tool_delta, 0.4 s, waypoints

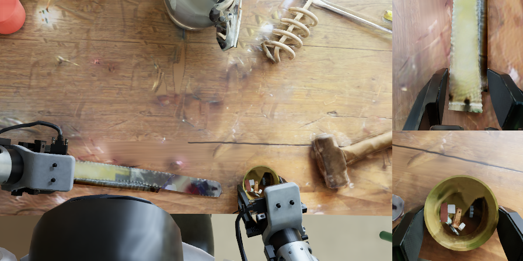R 228 831 -52, -14 71 69, 98 1 19, 60. L -89 841 -25, 56 82 -7, -11 -1 -99, 39. Camera 853, 15 99 5, 99 -15 0

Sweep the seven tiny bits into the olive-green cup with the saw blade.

R499502500498499501521 L500500500500500499523
